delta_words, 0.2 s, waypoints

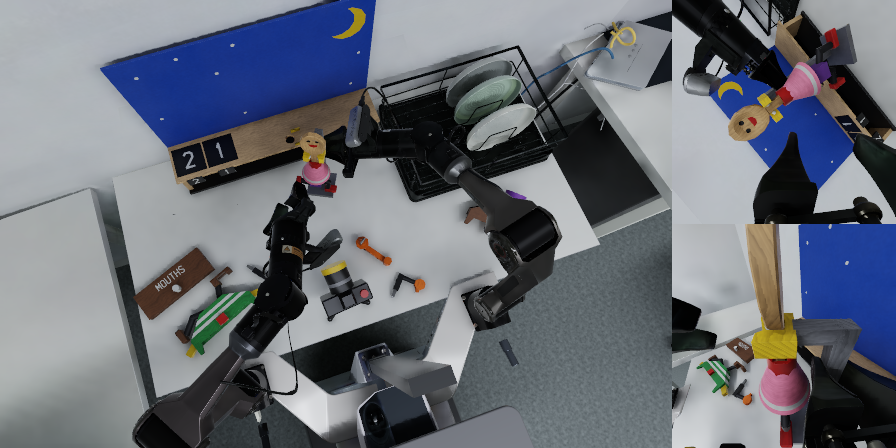R -36 801 401, -95 30 11, 15 12 98, 16. L -90 761 269, -2 43 90, -56 75 -36, 62. Camera 1080, 0 96 28, 100 0 0

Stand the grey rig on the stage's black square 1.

R left 8 up 25 cw 2 tipleft 3 close 16 L left 15 up 13 away 11 ccw 9 tipright 20 open 1
